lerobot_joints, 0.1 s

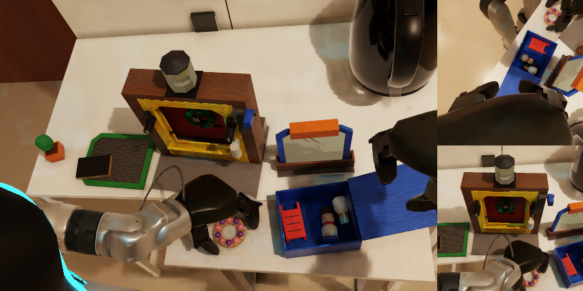R joints -53 -102 69 12 14 -40 13, 252 -266 188, -25 25 -94, 74 67 -2, 30, tips -30 64 127, -27 101 122, -56 44 54. L joints -43 28 -83 -14 11 48 7, 212 -41 15, -25 -24 -94, 73 -69 -2, 61, tips 9 49 133, 7 118 136, 43 41 59. Camera 22 -196 708, 44 27 -86, 21 -96 -20
{"right_j1.pos": -53.0, "right_j2.pos": -102.1, "right_j3.pos": 68.9, "right_j4.pos": 12.2, "right_j5.pos": 13.6, "right_j6.pos": -40.1, "right_j7.pos": 12.7, "right_grip.pos": 31, "right_thumb_x.pos": -30.3, "right_thumb_y.pos": 63.9, "right_thumb_z.pos": 127.1, "right_index_x.pos": -27.0, "right_index_y.pos": 100.8, "right_index_z.pos": 122.1, "right_middle_x.pos": -56.1, "right_middle_y.pos": 44.4, "right_middle_z.pos": 54.1, "left_j1.pos": -43.4, "left_j2.pos": 27.6, "left_j3.pos": -83.2, "left_j4.pos": -13.7, "left_j5.pos": 10.6, "left_j6.pos": 48.1, "left_j7.pos": 6.5, "left_grip.pos": 61, "left_thumb_x.pos": 9.3, "left_thumb_y.pos": 49.1, "left_thumb_z.pos": 132.6, "left_index_x.pos": 7.1, "left_index_y.pos": 118.2, "left_index_z.pos": 136.5, "left_middle_x.pos": 43.0, "left_middle_y.pos": 41.0, "left_middle_z.pos": 58.7}

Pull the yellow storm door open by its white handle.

{"right_j1.pos": -53.0, "right_j2.pos": -102.1, "right_j3.pos": 68.9, "right_j4.pos": 12.2, "right_j5.pos": 13.6, "right_j6.pos": -40.1, "right_j7.pos": 12.7, "right_grip.pos": 30, "right_thumb_x.pos": -30.2, "right_thumb_y.pos": 64.0, "right_thumb_z.pos": 127.1, "right_index_x.pos": -26.8, "right_index_y.pos": 100.3, "right_index_z.pos": 122.0, "right_middle_x.pos": -56.0, "right_middle_y.pos": 44.4, "right_middle_z.pos": 53.8, "left_j1.pos": -43.8, "left_j2.pos": 28.0, "left_j3.pos": -82.9, "left_j4.pos": -14.2, "left_j5.pos": 10.3, "left_j6.pos": 48.2, "left_j7.pos": 6.0, "left_grip.pos": 68, "left_thumb_x.pos": 9.2, "left_thumb_y.pos": 49.7, "left_thumb_z.pos": 132.6, "left_index_x.pos": 6.9, "left_index_y.pos": 117.6, "left_index_z.pos": 136.4, "left_middle_x.pos": 43.0, "left_middle_y.pos": 41.0, "left_middle_z.pos": 58.7}
